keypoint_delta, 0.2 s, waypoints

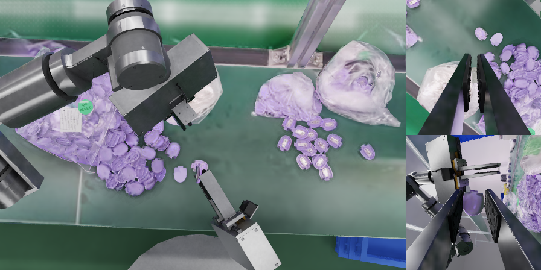R 4 877 89, -51 -26 82, -24 96 16, 24. L -36 891 196, 18 96 -21, -78 0 -63, 5. Camera 1041, 0 98 19, 100 0 0

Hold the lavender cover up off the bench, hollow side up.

R482510505535481504509459495 L503476491497500502491500491
